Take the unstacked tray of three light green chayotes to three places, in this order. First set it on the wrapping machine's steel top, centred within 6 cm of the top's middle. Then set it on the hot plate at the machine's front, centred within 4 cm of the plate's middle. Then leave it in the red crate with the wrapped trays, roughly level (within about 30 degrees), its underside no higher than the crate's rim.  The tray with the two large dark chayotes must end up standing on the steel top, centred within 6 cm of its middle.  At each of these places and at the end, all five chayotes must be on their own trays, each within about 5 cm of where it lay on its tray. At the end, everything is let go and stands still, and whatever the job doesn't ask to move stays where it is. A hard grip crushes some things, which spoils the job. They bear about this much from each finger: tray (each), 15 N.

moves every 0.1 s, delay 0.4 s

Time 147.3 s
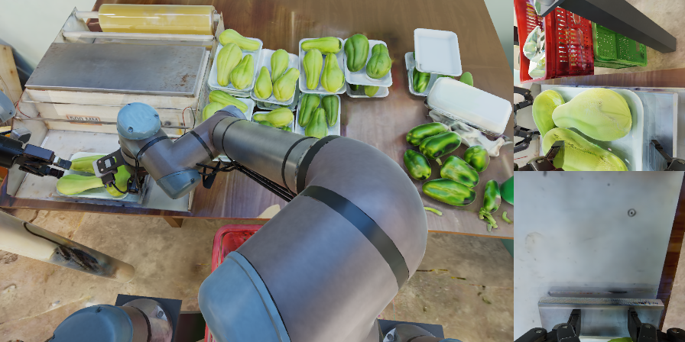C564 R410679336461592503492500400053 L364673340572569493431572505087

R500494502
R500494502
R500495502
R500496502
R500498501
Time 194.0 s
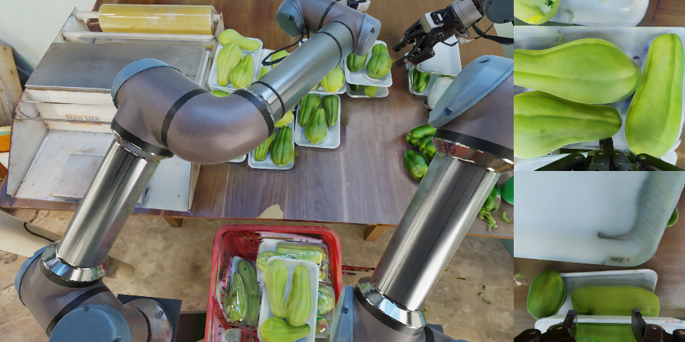C564 R601664431440580506490500400061 L558663432531595509505489599000

R499508500 L501505499
R499508500 L501505499
R499508500 L501504500
R499507500 L501503500
R499507499 L501504500
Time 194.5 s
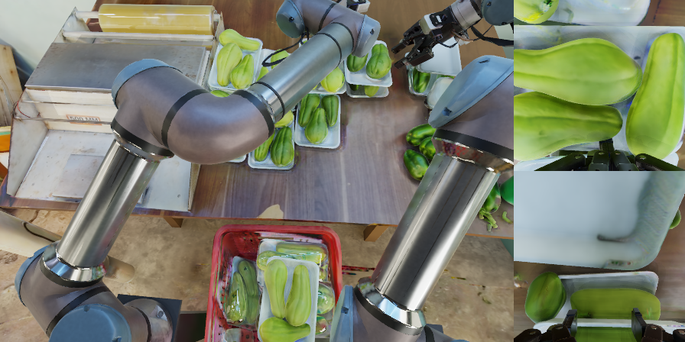C564 R601665431440580506490500400061 L558664432532594509505489599000

R499507499 L501504500
R499508499 L501504499
R499508500 L501504499
R499508500 L501505499
R499508500 L501504500
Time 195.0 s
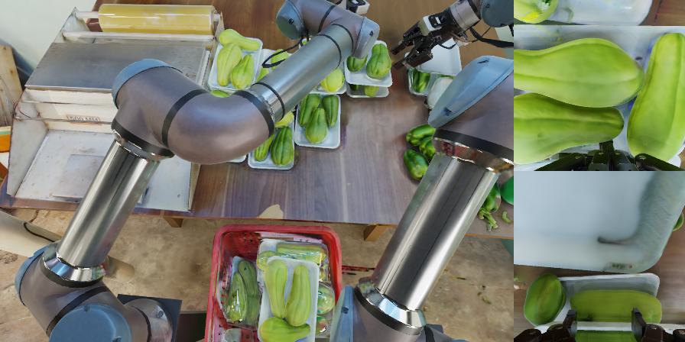C564 R601667431440580506490500400061 L558665432532594509505489599000

R499508500 L501504500
R499507499 L501503500
R499506499 L501502500
R499505499 L501502499
R499504500
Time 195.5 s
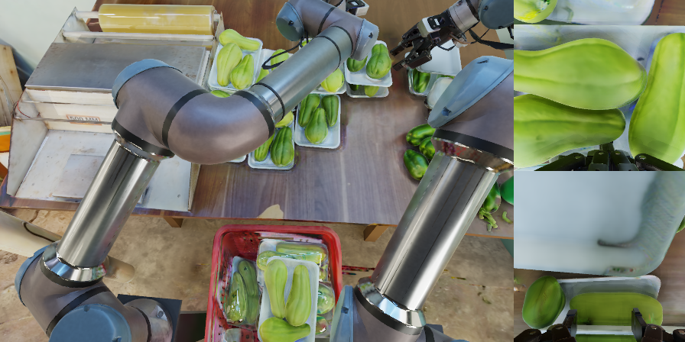C564 R601668431440580506490500400061 L558666432532594509505489599000

R499503500
R499503500
R499502500
hold
hold
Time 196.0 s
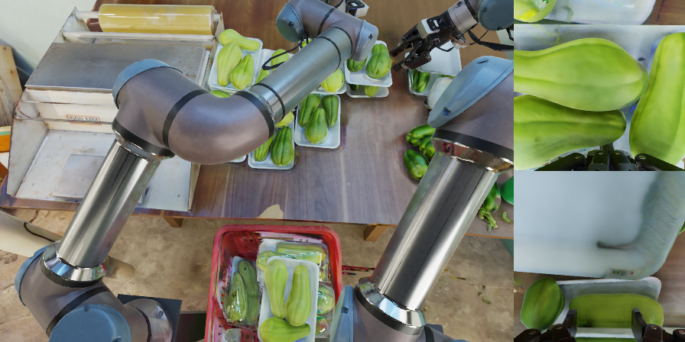C564 R601668431440580506490500400061 L558666432531595509505489599000

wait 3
R500500500
R500502500 L500500501
R500503500 L500501501
R500504500 L500502501
R500505500 L500503501
R499505500 L500504500
R499505500 L500505500
R499505499 L500504500
